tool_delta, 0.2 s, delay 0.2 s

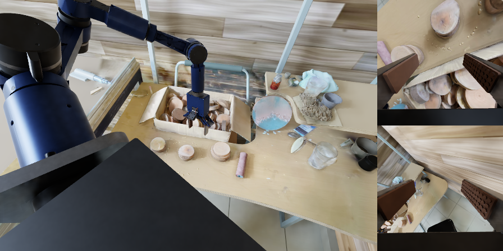R 623 240 -131, 52 64 56, 40 40 -82, 75. L 44 622 491, 4 98 -20, -79 15 60, 74. Base. Head 42 50. Camera 720, 0 77 64, 100 0 0

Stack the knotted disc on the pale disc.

R500500500 L419505480509474517501 B500500500 E499500
